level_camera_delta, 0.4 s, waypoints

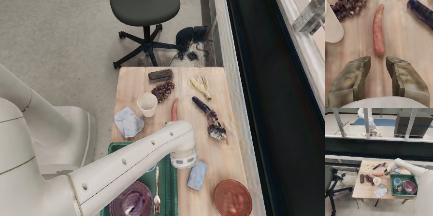R 63 706 280, 4 83 56, 100 0 -7, 60. Camera 792, 1 89 45, 100 -1 0

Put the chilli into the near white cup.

R503562543500500500499
